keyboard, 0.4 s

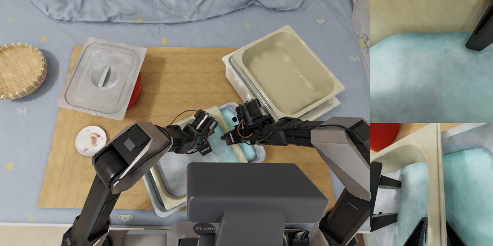R 153 677 147, -44 89 8, 84 38 39, 16. L 81 721 149, 38 90 20, 47 0 -88, 45. Camera 763, 0 96 29, 100 0 0

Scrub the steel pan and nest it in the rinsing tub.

R> x16 L> a86 f1 s36 j1 x17
